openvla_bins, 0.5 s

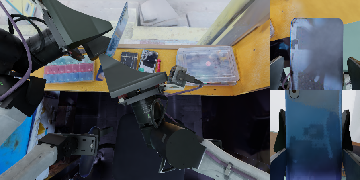R -49 -56 279, -35 -93 -4, -1 -4 100, 74. L -56 -116 277, 88 -47 1, 3 4 -100, 86. Camera 570, -3 -21 -98

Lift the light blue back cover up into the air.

128 128 128 128 128 128 197 129 129 128 127 127 129 255
